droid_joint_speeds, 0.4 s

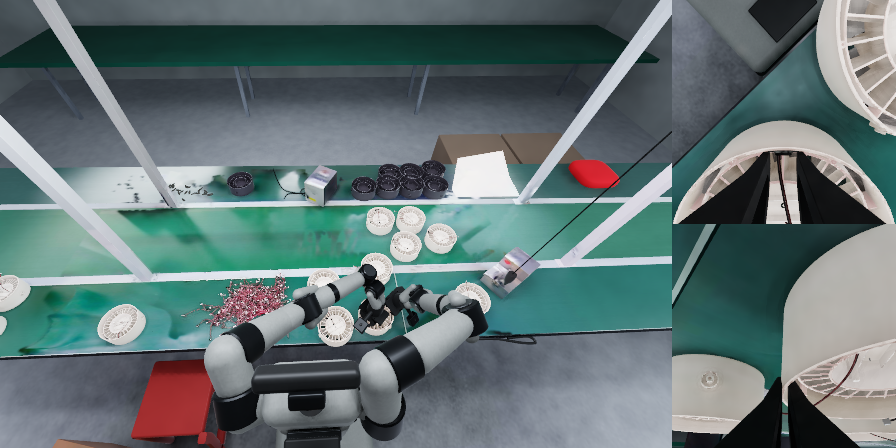R joints -71 54 -113 -80 -109 1 12, 382 -277 66, 37 32 -87, -68 74 -2, 3. L joints -37 -36 -58 -29 -69 -78 -78, 295 -191 62, -19 17 -97, 67 74 0, 17. Camera -103 -40 1174, 63 -3 -78, -3 -100 1

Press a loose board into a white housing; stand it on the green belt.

[0.00, 0.00, 0.00, 0.00, 0.00, 0.00, 0.00, 1.00, -0.01, 0.01, -0.02, -0.02, 0.03, 0.01, 0.00, 0.88]
